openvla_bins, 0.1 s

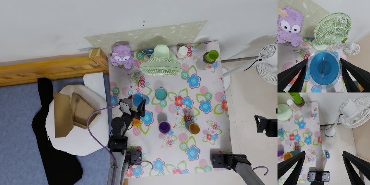R 565 109 696, 7 -43 90, 100 -1 -9, 90. L -7 37 822, 46 -80 37, 82 22 -53, 77. Camera 1057, -7 -7 -99

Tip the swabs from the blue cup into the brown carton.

128 128 128 128 128 128 255 121 128 129 127 130 125 215
